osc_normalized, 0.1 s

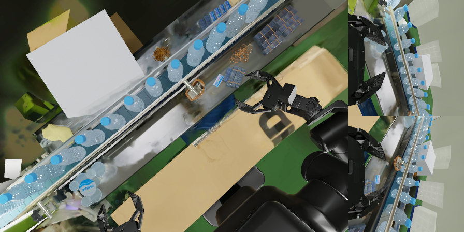R 303 -310 338, 81 28 -52, 36 -93 6, 95. L 317 298 347, 86 -18 -48, -29 -95 -15, 95. Camera 353 -33 1082, 3 -3 -100, -68 -74 0

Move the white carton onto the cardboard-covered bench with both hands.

[0.120, 0.068, 0.054, -0.020, -0.065, 0.081, -1.00, 0.119, -0.074, 0.053, 0.060, -0.074, -0.039, -1.00]
